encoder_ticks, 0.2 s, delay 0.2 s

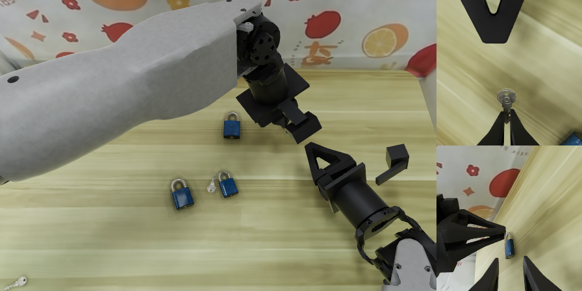R joints 24 -1 -10 108 -68 -36 5, 471 -210 74, 86 42 -27, -10 -39 -92, 23. L joints 46 14 -71 -75 -29 -7 69, 537 -162 66, -7 -37 -93, -50 82 -28, 6. Camera 242 -56 561, 44 2 -90, 3 -100 -1
2324,2039,1933,3277,1269,1636,2100,23,2575,2203,1242,1190,1715,1968,2837,6

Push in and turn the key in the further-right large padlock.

2318,2010,1965,3270,1242,1672,2084,23,2575,2196,1247,1192,1727,1957,2835,0
